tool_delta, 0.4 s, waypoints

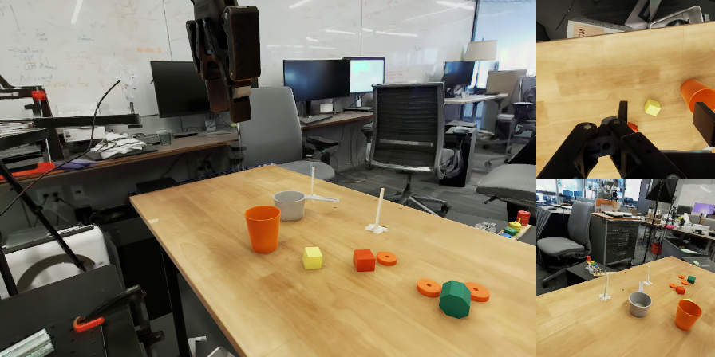R -47 23 346, 3 99 15, -48 -11 87, 64. Camera 337, -2 30 95, 100 5 0

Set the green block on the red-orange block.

R381430601506507476501
